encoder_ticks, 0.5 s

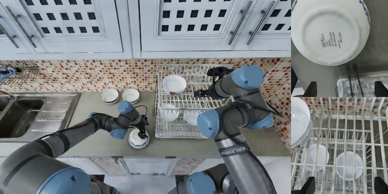R joints -72 -54 -111 -78 84 14, 374 -355 427, 49 2 -87, 3 -100 -1, 88. L joints -109 -90 -130 -43 68 -103, 332 -50 105, 0 -36 -93, 99 -11 5, 87. Camera -80 -60 983, 63 2 -78, 1 -100 -2
1230,1433,790,1159,3002,2210,88,813,1027,565,1556,2824,872,87

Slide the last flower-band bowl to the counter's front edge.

1230,1433,790,1159,3002,2210,88,791,1029,550,1563,2813,823,87
